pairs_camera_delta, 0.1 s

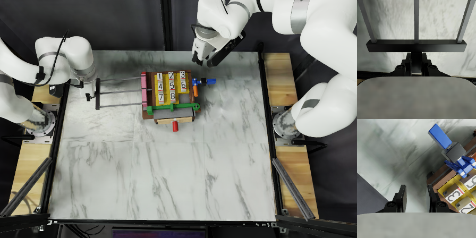R 95 -241 950, 0 33 94, -65 72 -25, 30. L -362 -105 973, -25 34 91, 8 94 -33, 16. Camera 991, 0 -33 -94

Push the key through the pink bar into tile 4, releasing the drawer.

R: position x=+0 y=+0 z=+0 rotation rx=+0.0 ry=+0.0 rz=+0.1 grip=+1 | L: position x=+16 y=-2 z=-1 rotation rx=+0.0 ry=+0.0 rz=-0.1 grip=-2
